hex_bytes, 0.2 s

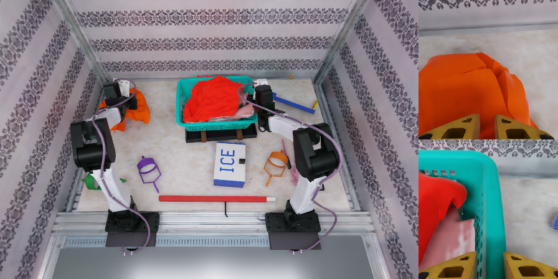R 186 799 671, -6 50 87, 100 3 5, 16. L -376 823 699, -1 57 82, 100 4 -2, 9. Camera 945, -1 87 50, 100 2 0

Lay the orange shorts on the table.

800800800800800800FE581D85E7FA804811803FFF
